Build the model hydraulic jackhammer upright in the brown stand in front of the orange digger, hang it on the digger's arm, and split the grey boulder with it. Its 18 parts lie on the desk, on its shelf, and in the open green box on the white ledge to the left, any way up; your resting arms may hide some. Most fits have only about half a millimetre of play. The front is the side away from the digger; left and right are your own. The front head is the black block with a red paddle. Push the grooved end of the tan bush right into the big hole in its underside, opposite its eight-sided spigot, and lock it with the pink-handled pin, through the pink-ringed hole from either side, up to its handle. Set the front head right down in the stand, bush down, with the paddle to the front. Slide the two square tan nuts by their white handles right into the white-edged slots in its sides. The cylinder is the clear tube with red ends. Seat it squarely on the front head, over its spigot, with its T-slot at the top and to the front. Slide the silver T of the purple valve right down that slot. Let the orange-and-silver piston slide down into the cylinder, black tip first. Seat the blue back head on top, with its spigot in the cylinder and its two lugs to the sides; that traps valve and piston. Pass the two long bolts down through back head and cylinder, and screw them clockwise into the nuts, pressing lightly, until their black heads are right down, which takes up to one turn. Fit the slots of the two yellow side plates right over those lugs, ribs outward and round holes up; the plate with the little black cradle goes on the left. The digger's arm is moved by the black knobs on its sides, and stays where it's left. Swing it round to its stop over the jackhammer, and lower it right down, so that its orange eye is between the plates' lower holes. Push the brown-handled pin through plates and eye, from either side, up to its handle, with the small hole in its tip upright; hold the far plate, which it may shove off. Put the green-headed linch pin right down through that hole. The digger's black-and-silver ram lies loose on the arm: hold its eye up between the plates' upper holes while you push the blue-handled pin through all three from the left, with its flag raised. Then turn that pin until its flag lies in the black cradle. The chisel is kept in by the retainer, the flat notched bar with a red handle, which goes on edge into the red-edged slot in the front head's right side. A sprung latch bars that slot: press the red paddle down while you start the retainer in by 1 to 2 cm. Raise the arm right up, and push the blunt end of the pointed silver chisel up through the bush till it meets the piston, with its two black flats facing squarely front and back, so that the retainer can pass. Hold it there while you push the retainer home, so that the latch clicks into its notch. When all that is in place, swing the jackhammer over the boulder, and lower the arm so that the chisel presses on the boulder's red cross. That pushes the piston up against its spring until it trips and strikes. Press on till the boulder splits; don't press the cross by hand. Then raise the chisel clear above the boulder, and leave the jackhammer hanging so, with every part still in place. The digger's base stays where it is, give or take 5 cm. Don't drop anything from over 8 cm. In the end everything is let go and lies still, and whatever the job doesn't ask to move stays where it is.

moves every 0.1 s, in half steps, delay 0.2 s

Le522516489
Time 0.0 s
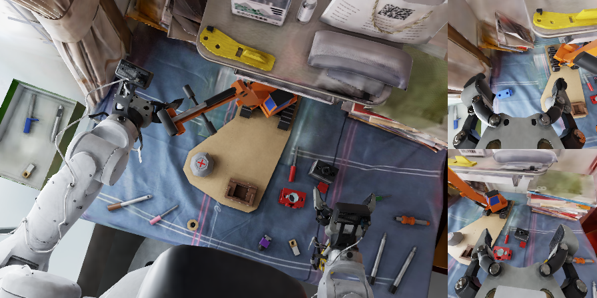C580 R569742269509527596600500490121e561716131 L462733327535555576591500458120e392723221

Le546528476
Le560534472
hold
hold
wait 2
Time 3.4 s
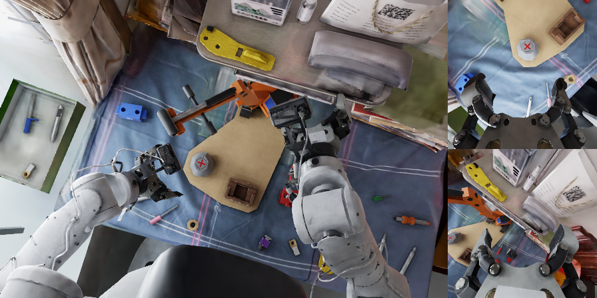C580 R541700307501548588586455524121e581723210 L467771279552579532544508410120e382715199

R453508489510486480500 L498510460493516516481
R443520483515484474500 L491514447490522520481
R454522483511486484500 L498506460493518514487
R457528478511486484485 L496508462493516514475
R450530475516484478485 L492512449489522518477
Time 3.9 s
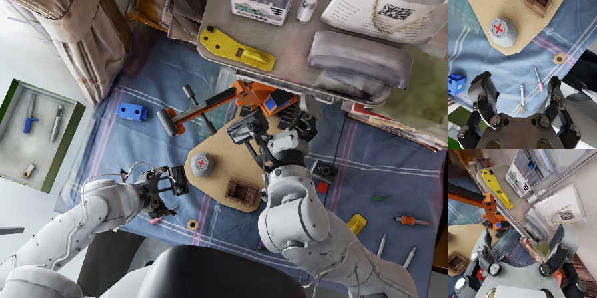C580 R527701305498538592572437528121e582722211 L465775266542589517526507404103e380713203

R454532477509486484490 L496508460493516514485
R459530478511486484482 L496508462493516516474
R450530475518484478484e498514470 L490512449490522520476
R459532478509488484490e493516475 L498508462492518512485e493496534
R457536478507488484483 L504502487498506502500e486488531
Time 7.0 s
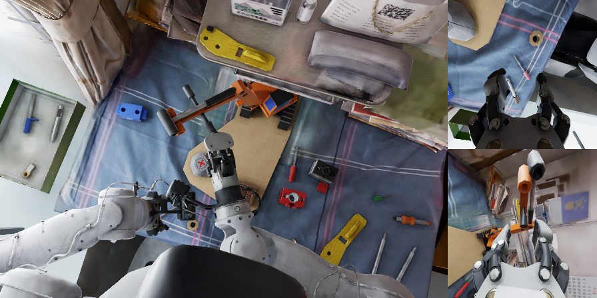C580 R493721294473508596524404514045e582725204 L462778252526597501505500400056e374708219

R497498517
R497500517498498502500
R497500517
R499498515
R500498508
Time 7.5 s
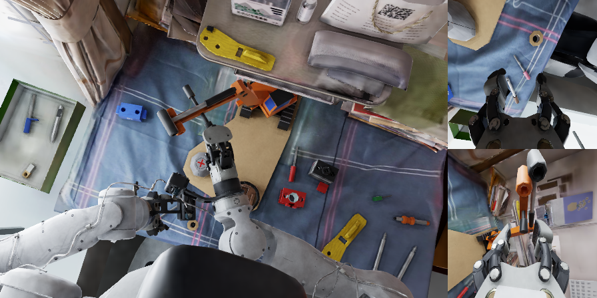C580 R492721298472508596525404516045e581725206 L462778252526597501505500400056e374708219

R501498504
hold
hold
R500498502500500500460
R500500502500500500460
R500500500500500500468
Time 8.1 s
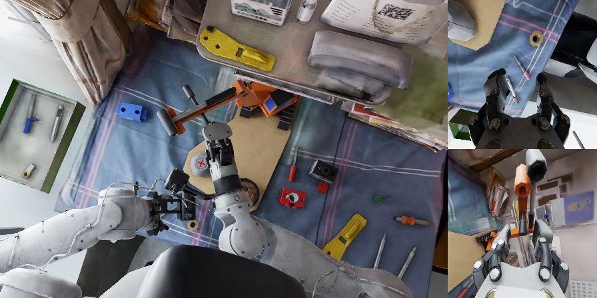C580 R492721299472508596525405516039e581725206 L462778252526597501505500400056e374708219

R500502500500500500483
R500502500500500500483
R498502500500500500483
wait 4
R504490501492500512490
R509478502486500521490
R513468505485500526490
R516464507487500527490
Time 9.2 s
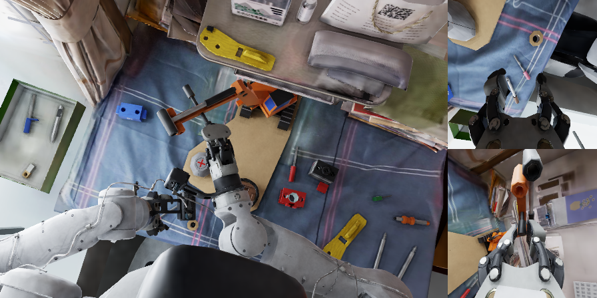C580 R492720300471510595530407519019e581725206 L462778252526597501505500400056e374708219

R518464507487500527490
R520464508487502527490
R513474505493502516490
R509486502
R506490501
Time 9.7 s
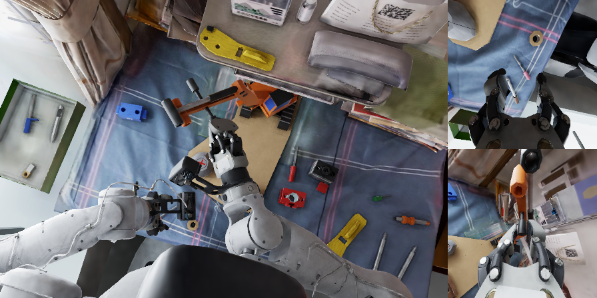C580 R494714301468517593549419532018e581725206 L462778252526597501505500400056e374708219

R504490501
R504490501
R506490501
R506490501
R504490501
R504490501
R504490501
R504490501
R504490501
R504492501
R504492501
R502494502
R502494502
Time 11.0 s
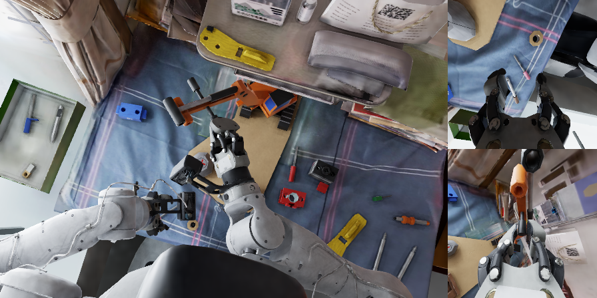C580 R495713301468517593550420532018e581725205 L462778252526597501505500400056e374708219

R502494502
R502494502
R502494502
R502496502
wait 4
R500500500
R500502500500500500514
R500502500500500500505
hold
R496508499
R496508499
R498508498
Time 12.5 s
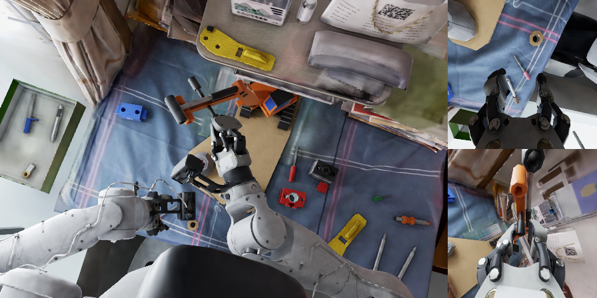C580 R496712302468515594551419530024e581725205 L462778252526597501505500400056e374708219

R498508498
R496508499498498500517
R496508499498500500517
R497510496496500499511
R495512497
R493510495
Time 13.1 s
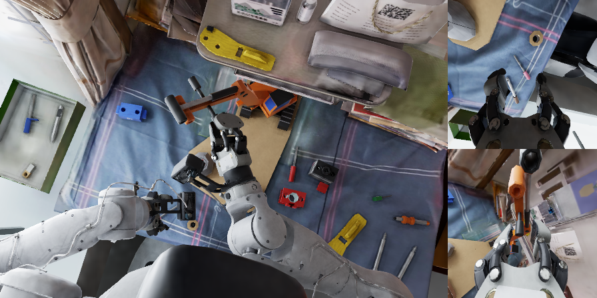C580 R496711302469515594551419530039e581725206 L462778252526597501505500400056e374708219

R495510497
R495512497
R493512497
R493512495
R493512495
R493512495
R495512497
R495512497
R495510497
R495510497
R495510497
R495510497
R495510497
R495508497
R498506498
hold
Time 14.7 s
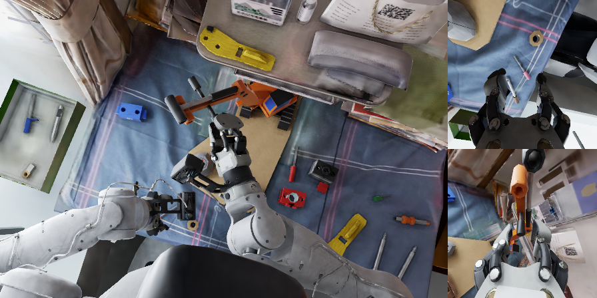C580 R496712302468516594551420531040e581725205 L462778252526597501505500400056e374708219

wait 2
R508498478 L526504489
R516494456 L554508477
R515492454 L560506474
R529514462495504507500 L558506476e542536514
R546532466490510512500 L558508476e544536518
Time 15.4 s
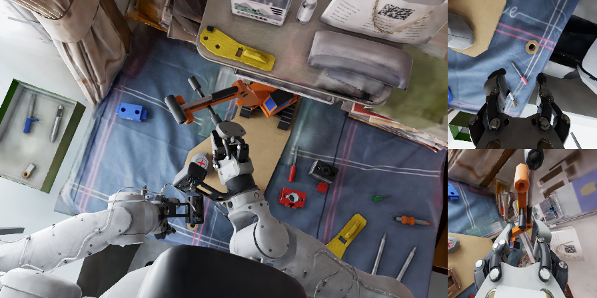C580 R497712296468517593551420532040e584725202 L468779249526597501505500400056e379713218

R551540469488512511500 L558508476
R550540476486512513500 L534504485
R553546479484514513500 L511502496
R557548480484516513500 Le497494523
R536532487490510510500e509496462 Le495492527
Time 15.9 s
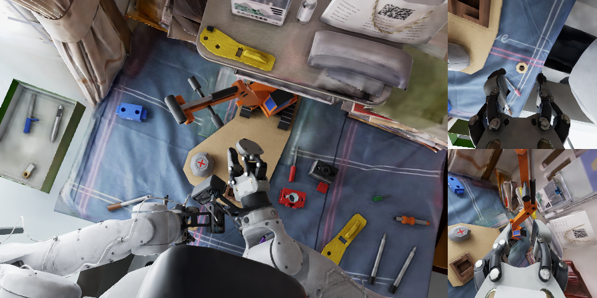C580 R508720289474523594561429534040e590723191 L479781244526596501505500400056e387720220

R536532489490508510500e509494462
R546540485486512513500
R558548482484516513500
R536530489491510508500 Le497494523
R536530489491510508500 Le495492527
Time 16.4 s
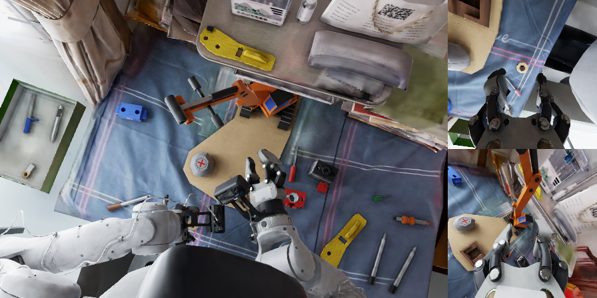C580 R519730285481531593572440535040e594721181 L479781245526597501505500400056e387719223

R546540485488512513500
R558550482484514513500
R541532490489510508500
R539530490491510508500 Le498494519
R546538487488512513500 Le498492523
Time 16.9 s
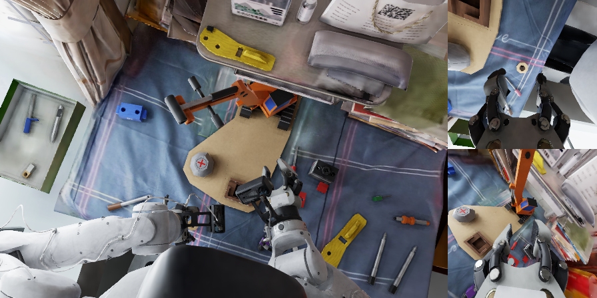C580 R529740281487540591581452533040e598716174 L479781245526597501505500400056e386718226

R558550482484516513500
R541530490489510508500
R539532490487512509500
R549540488484516511500e504490481 Le500494518
R547538489486514509500 Le498492523
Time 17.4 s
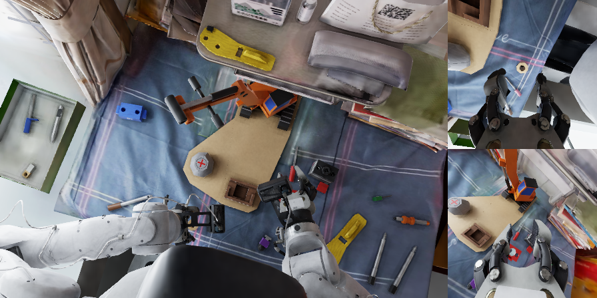C580 R539749278491548587589464529040e601711169 L479781245526597501505500400056e385717229

R544534493482518512500
R546538495476524515500
R545534501474526513500
R542528504472524512500
R535518509474524511500 Le500492518
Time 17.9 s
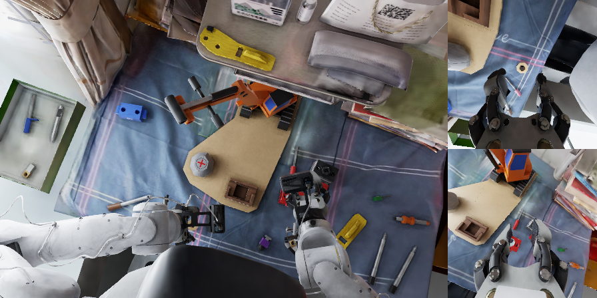C580 R550759275498563577596480519040e602711167 L479781245526597501505500400056e385715232

R531514514474526511500 Le500492522
R526514515474526511508
R524512518474524511508
R524510518474524511515
R524510520473526509511
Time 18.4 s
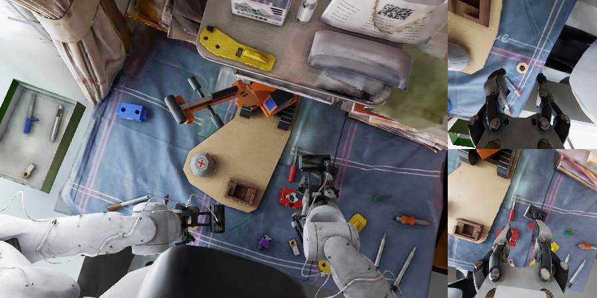C580 R557766276505582557600493501044e598716175 L479781245526597501505500400056e384714234

R524510520473526509515 Le502492518
R522512518474524511510 Le500492522
R522512516472524512515
R523512514471526510511
R520510516475524509516e528454568
